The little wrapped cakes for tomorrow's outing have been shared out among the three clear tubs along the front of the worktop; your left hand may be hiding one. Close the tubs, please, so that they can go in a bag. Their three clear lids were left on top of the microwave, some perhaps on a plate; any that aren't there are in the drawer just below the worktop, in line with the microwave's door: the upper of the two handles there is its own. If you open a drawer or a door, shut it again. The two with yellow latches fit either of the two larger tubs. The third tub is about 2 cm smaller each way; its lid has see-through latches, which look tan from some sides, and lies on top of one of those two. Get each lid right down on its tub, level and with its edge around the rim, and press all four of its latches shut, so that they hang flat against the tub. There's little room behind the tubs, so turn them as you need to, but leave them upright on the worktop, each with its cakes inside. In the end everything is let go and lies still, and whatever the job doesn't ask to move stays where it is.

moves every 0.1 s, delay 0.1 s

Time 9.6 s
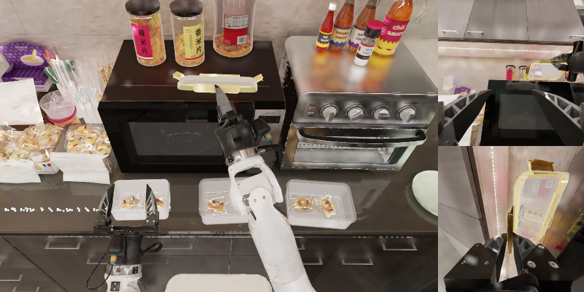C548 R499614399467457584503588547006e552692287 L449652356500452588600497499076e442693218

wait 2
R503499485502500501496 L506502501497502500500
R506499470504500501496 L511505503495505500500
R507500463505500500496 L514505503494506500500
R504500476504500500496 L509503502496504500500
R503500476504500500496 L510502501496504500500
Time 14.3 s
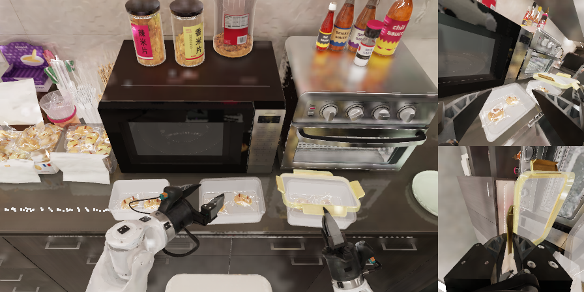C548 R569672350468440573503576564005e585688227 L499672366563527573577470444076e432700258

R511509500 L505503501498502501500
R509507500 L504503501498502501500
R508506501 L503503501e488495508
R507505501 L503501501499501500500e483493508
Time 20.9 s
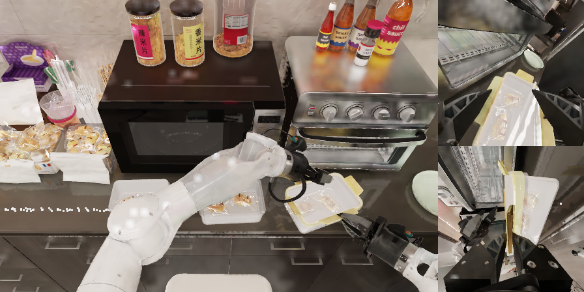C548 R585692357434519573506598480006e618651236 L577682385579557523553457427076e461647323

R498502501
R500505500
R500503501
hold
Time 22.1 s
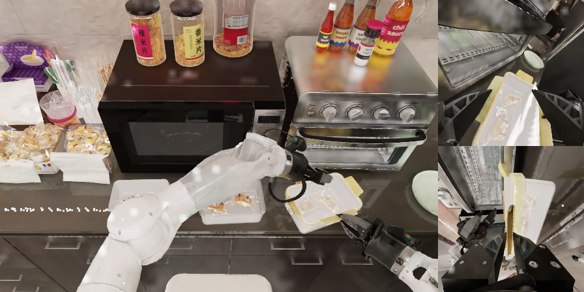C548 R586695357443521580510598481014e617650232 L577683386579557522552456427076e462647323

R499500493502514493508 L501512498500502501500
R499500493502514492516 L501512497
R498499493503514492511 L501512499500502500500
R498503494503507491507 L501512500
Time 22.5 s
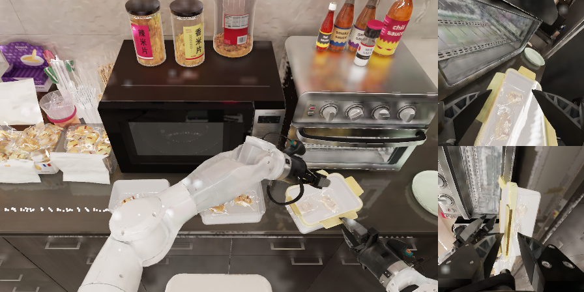C548 R587697354466526591520596480031e611654221 L577688385580557520550457425076e462648322

R498508494502499490500 L499513502
R501510498502497488500 L500513500
R502511500502497488500 L501514498
R499507504502497490500 L503512494
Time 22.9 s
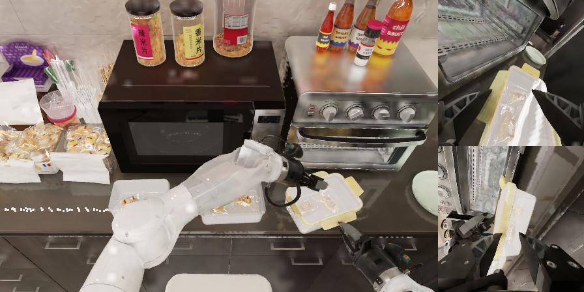C548 R587701353468528590535592483032e611654219 L577692386580557520550457425076e463649322

R498504508502497491500 L504508492
R497500510502497492500 L504506490
R497498511502497492500 L504505489
R498498507501498495500 L503503492
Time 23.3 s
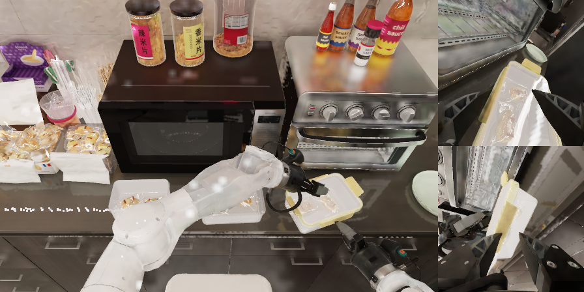C548 R587703356468531589547587486032e612653222 L577695384579557521551458425077e463651321

R498497503e499504501 L504501493
R503495495502498497500e495503491 L502498499
R507492488504497493500 L498496507
R518477496505496488513 L486485504500494500500
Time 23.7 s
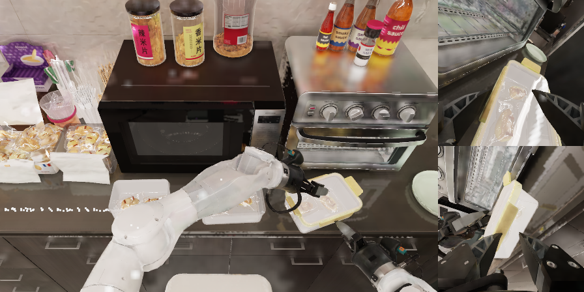C548 R588702354468531589553584489032e613652222 L577694385580557520550456425077e460652321

R526464507504495485513 L477476495500488501500
R527461516505494484519 L480474482500489500500
R523468517504494485512 L485477479500490499500
R516476514502495489507 L489485482500493499500
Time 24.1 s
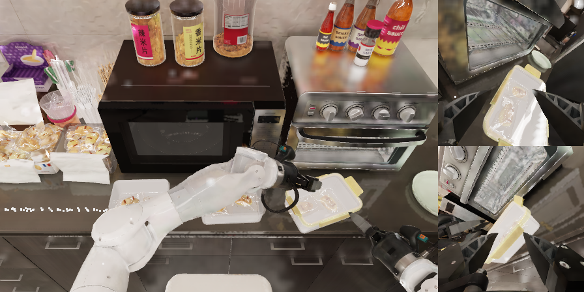C548 R599689358467535588572570499055e615648225 L567685381574558535564457436077e450656321

R505482522500494489510 L492490478500493499500
R496487531499492487509 L493493471500491500500
R495489525500493490505 L497496474500494500500
R494494523498493491509 L499496474500495499500
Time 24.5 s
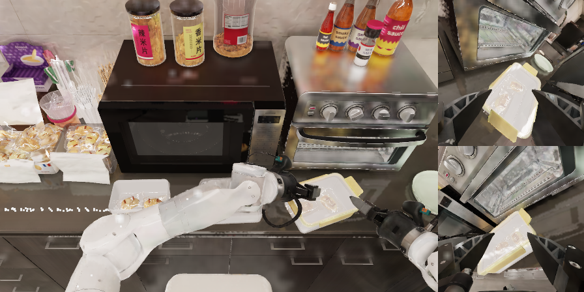C548 R598684367465541584581559505064e619643234 L565682373570558542570457443077e445660319

R491497529496492490509 L496500472500492500500
R490493529498493491505 L498501471500494500500
R495501522498495493505 L498505475500496500500
R497507520498495493505 L495510479500495500500
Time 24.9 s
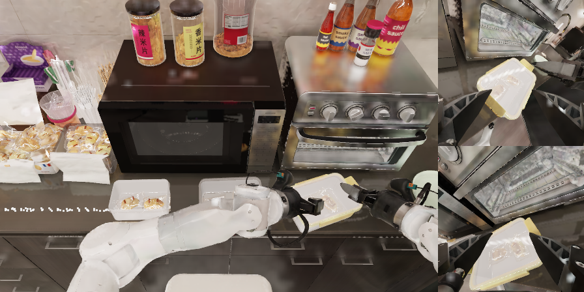C548 R595684377463549579587549510073e622635247 L563683364566558549575457450077e444665316

R501513514499496496500 L495516485
R505518506 L495518492
R507521501 L494518498
R504517500 L495517497
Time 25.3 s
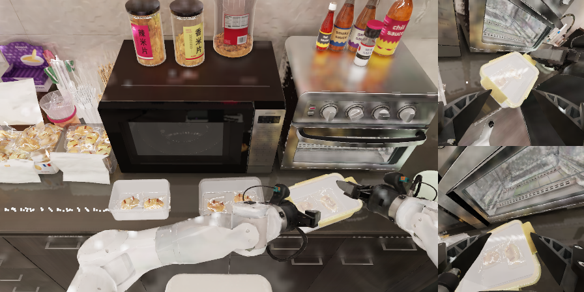C548 R597691381463551577588545513076e622631255 L560690360564558551576457452077e442668314

R499514498 L500514499
R495511497 L505511500
R490507496 L509507502
R487504496 L511505502
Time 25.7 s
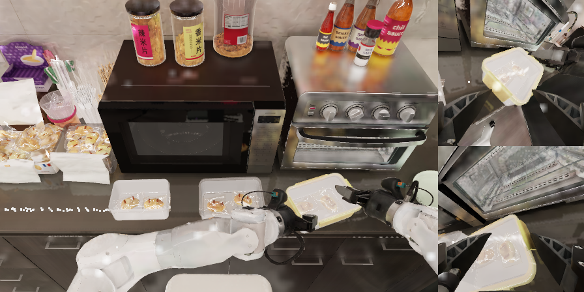C548 R596695381463552577588545512076e622630256 L561694360564558551577457452077e442670313

R490500497 L507502501
R493500498 L504500500
R501499501 L495498495
R509498504 L487497492
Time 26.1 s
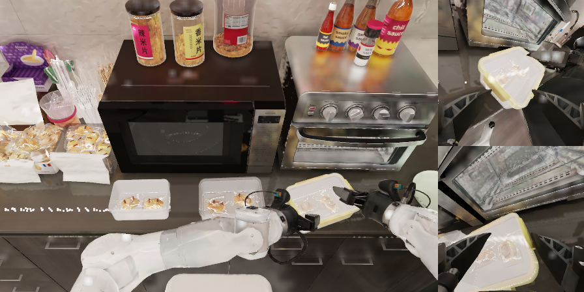C548 R596695381462551577588545513077e622631255 L561694360564558551577457452077e442670313

R512476505 L487476493e491501498
R509455504 L491456496e500495503
R502460506 L499464498
R499482503 L501487499
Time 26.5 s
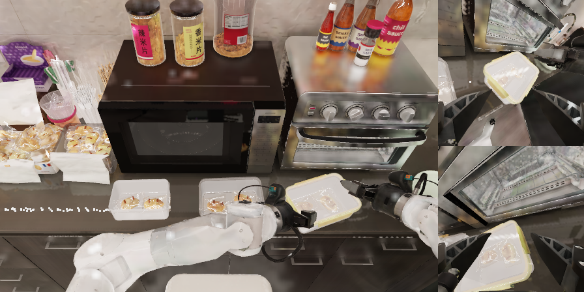C548 R599684382463551577588546512077e622631255 L558683359564557551576457452077e440669313

R499498499
R499498500
R498498501
R498498501
R498498500
R499498500
R499498500
R498498500
R498498500
R499498500
R499498500
R497489496 L490498492497498496493
R495480491 L479497484494496493493
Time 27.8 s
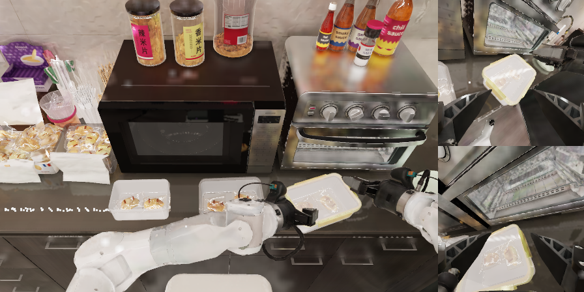C548 R599684381463552577588546512077e622632253 L557683357565557550576454453074e438670312

R489480492503499500500 L471506487493494492485
R485487493505498500500 L471514490493494492488
R483492492504498501500 L471520491493494492494
R489493495 L481512494496496494500
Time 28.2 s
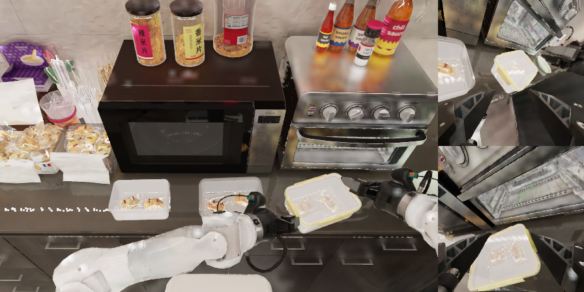C548 R594679377462549578588545515077e622635247 L545689352567555549573441466060e426676303

R488493496503498500500 L480512494496496494489
R486493494504498500500 L475514493494495492489
R483493492504497500500 L469521493493494493494
R488495495502498500500 L480512496496496495500e482507476
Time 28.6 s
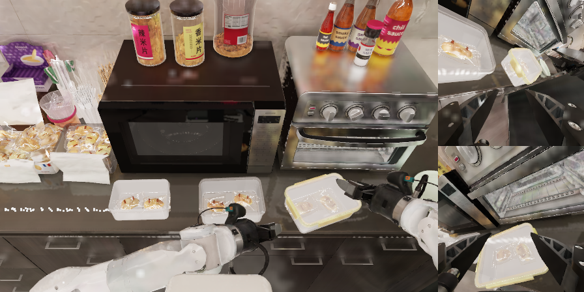C548 R590677375460546579588544519077e622637245 L536695349569553549569432475049e417679295

R487494495502498501500 L480512497496496494492e482506474
R485493494503498501500 L475515497495494492492
R483493492504498500500 L467521497494492492500
R488495495503499500500 L479512497497495494500
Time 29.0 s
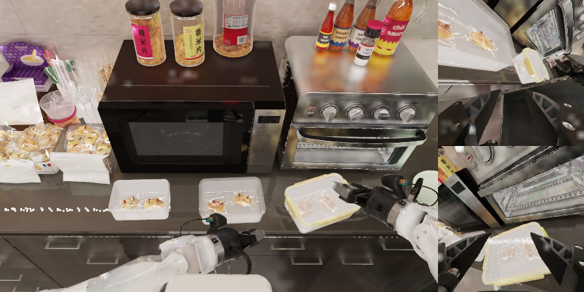C548 R585676373458544580587543522077e621639242 L527701347571549550563424486042e408680284

R488495495503498500500 L479513500498495495500
R486495493503498500500 L474514501498494492500
R483495491503498501500 L467522501496492492500
R488495494 L477515502497494495500
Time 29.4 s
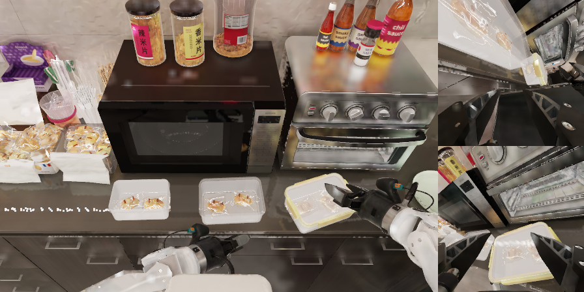C548 R580674370457541581587543525077e621641239 L517708346572544554555417494042e400677274

R488496494502498500500 L477514502498494495494
R485495493503498500500 L473515503498493492494
R483494492504498500500 L466523503497492492500
R488496494502498500500 L477514504499494495500e494496483
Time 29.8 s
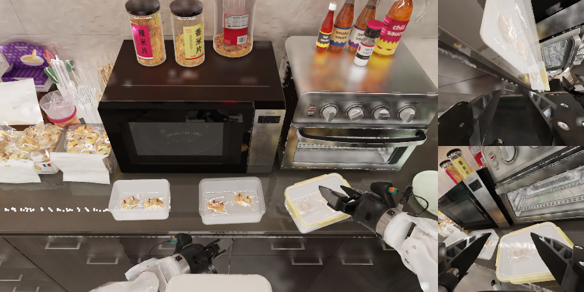C548 R575673368455538581587541529077e620643237 L507714347571538559546411502036e395674266

R488497494502498500500 L476515503498494496500e495497484
R486495493503498500500 L473515503498493492500
R483495491503498501500 L466522504497491492500
R488496494 L476515503498494495500
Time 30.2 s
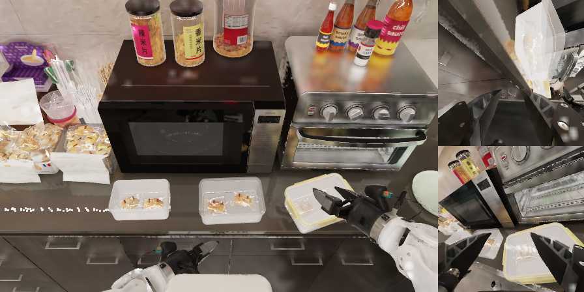C548 R570672365454535581586540532077e619644235 L497720347569534564536407510036e392672260

R494498497 L476514503498494495495
R498499499 L472516504498492493495
L466523503497491493500
R498499500 L477515503499494495500
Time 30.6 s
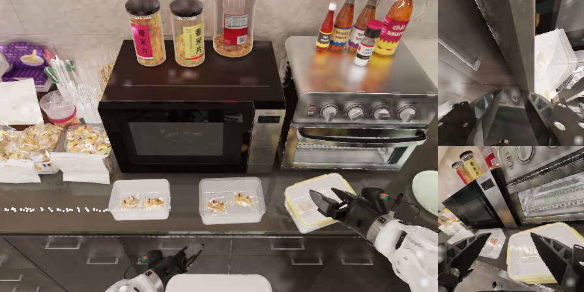C548 R569672365453535581586540532077e619644234 L487727348566529570525405516032e391671256

R498498500 L476515502498494495500
R498498500 L472516503498493492500
R499498500 L468521502497492493500
R499498500 L477515502498494495500
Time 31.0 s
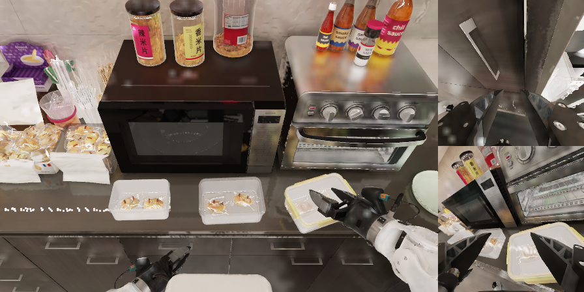C548 R569672365453535581586540532077e619644234 L476734348561526575514403522032e391671253

R498498499 L482511502499496496495
R498498499 L482510503499496495495
R499498500 L482510502499495496500e504505492
L486508502499496497500e504505492
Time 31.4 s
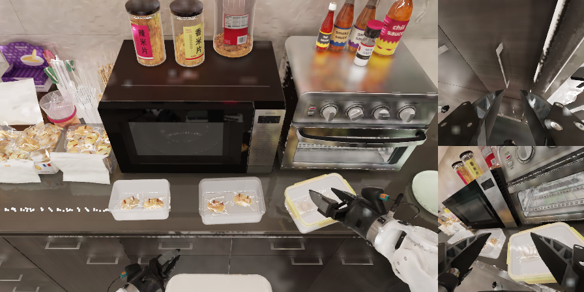C548 R569672365453535581586540532077e619644234 L470738349559524578506403525027e392672251

R499498500 L489506502500497498500
R499498500 L490504503500497498500
R499498500 L492504501
L492503501500498498500
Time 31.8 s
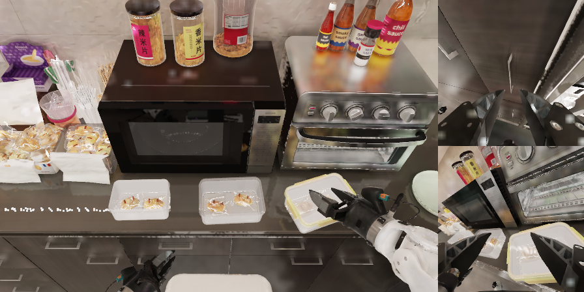C548 R569672365453535581586540532077e619644234 L467740349557523579503403526027e393673249

L492504501
L493504501499498498500
L494502502
L497500502
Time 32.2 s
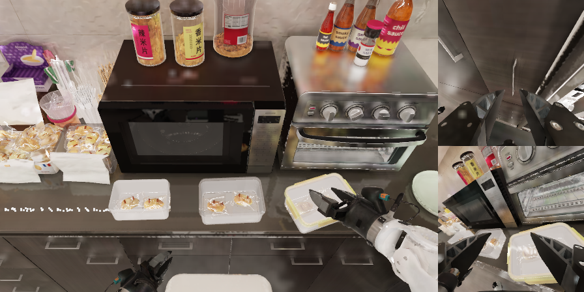C548 R569671365453534581586540532077e619644234 L465742349556522580500404527027e393673249

L498500501
hold
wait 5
L504500507
L508501513
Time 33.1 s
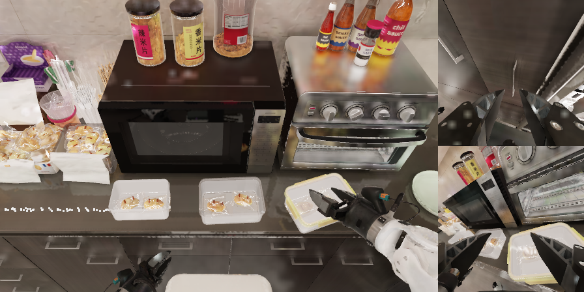C548 R569671365453534581586540532077e619644234 L465742351556522580500404527027e394675250

L511500516
L510501515
L506501509501500501473
L502500503501500501473
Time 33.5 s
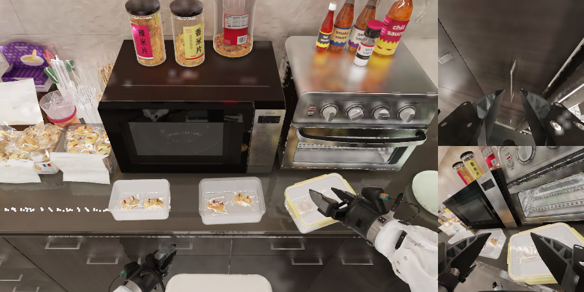C548 R569671365453534581586540532077e619644234 L469742356555521580500403526014e396678251

L500501500500500500487
hold
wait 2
L500499493
L501499484
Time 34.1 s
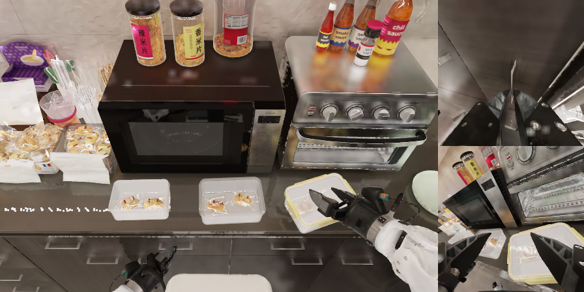C548 R569671365453534581586540532077e619644234 L469742355555522580500403526003e396677250

L501499472
L501499466
L501499470
L501499471
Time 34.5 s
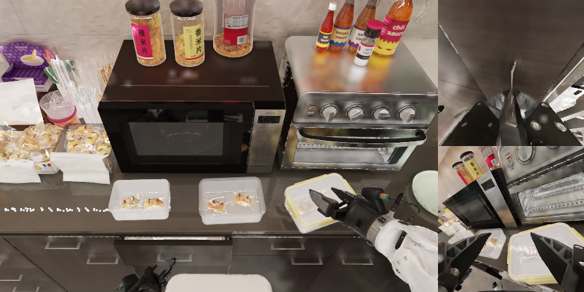C548 R569671365453534581586540532077e619644234 L469742342555522581500403526003e393673245

L501499467
L501499469e497491485
L501499471e498492485
L501499469
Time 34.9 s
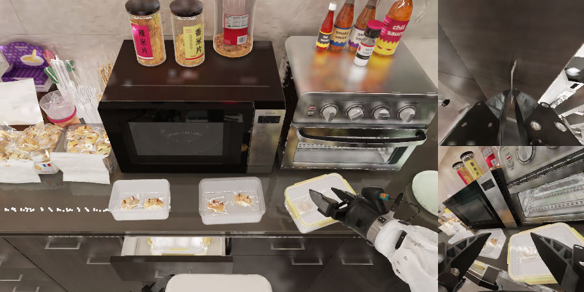C548 R569671365453534581586540532077e619644234 L469742331555522580500403526003e392670241

L501499470
L501499470
L501499467
L501499470
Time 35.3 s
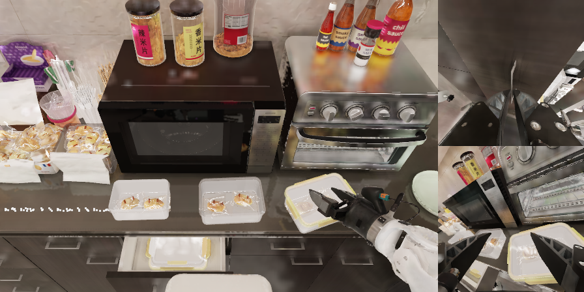C548 R569671365453534581586540532077e619644234 L469742318555522581500403526003e391667237

L501499471
L501499471
L501499469
L500499484
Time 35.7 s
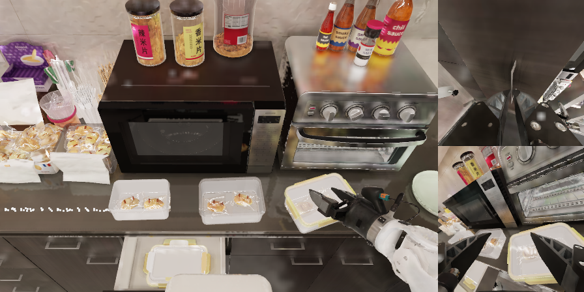C548 R569671365453534581586540532077e619644234 L469743306555522580500403526003e390664234

L500499488
L500499487e502497491
L500499484e502497491
L500499488
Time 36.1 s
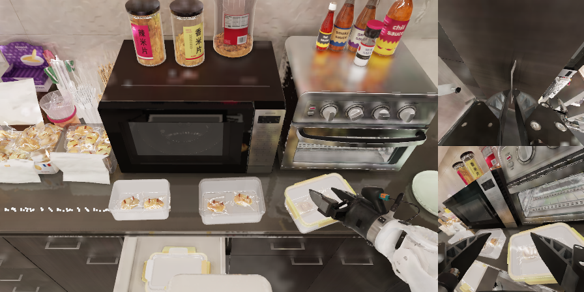C548 R569671365453534581586540532077e619644234 L469743301556522580500404526003e390663232

L500499492
L500499492
L500499492
L500499492
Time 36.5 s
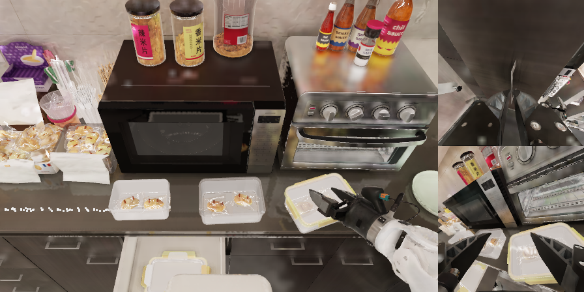C548 R569671365453534581586540532077e619644234 L469743297556522580500404526003e390662230

L500499492
L500499495
L500499498
hold
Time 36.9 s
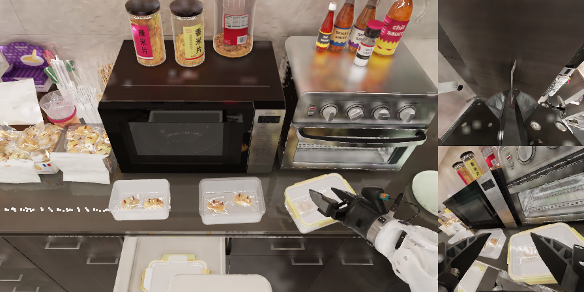C548 R569671365453534581586540532077e619644234 L469743296556522580500404526003e390662230

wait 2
L500499500500500500524
L500499500500500500524
L500500500500500500517
hold
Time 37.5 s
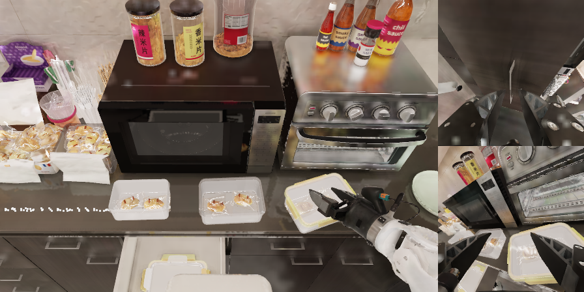C548 R569671365453534581586540532077e619644234 L469742296555521581499403526025e390662230

hold
L500502499
L500502499
L494498490
L487495480
L504483487498508499500
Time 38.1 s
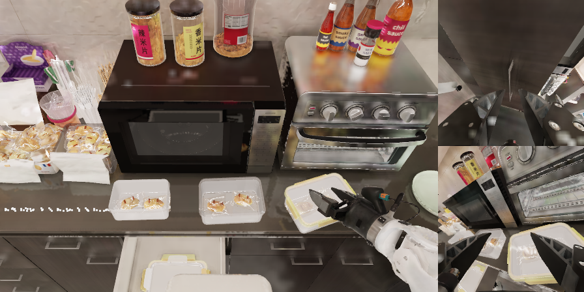C548 R569671365453534581586540532077e619644234 L466741292555521581499403525025e388659232

L524472499498516498500
L536462508499519496500
L538462509498519496500
L540460510498520496500
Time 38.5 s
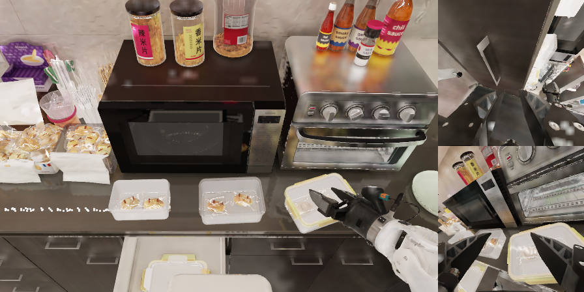C548 R569671365453534581586540532077e619644234 L479728292574521564502404529025e383651240

L539460509498520496500
L535465512499519498500
L530470514498518500500
L520480519499515505500
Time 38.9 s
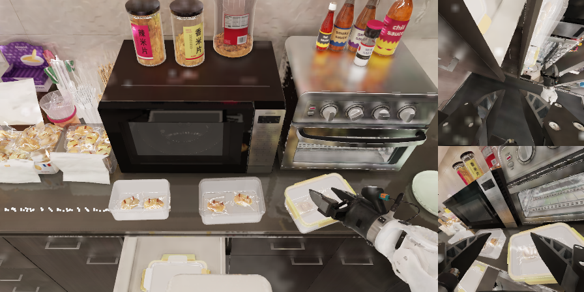C548 R569671365453534581586540532077e619644234 L493714296590520540507405531025e380646248

L512488522499514509500
L504497526499513512493
L499502530500512514493
L495506532500511515491
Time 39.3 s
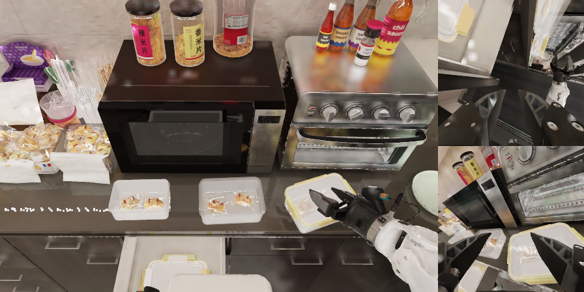C548 R569671365453534581586540532077e619644234 L496713306591536521529409530020e381648253

L493507533500511516495
L491510529500510516493
L490511525499510516495
L487515518497510516500
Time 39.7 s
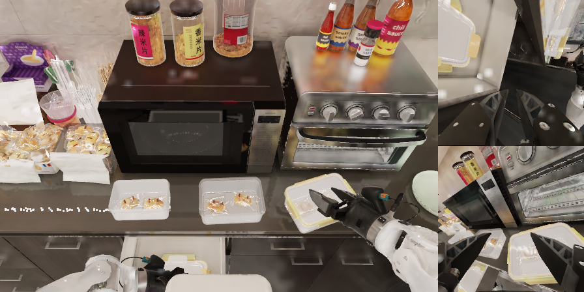C548 R569671365453534581586540532077e619644234 L492718318580560505557421523011e385659259

L486516515497510516500
L482521507496509516500
L479522502495509516500
L476525494494509516500
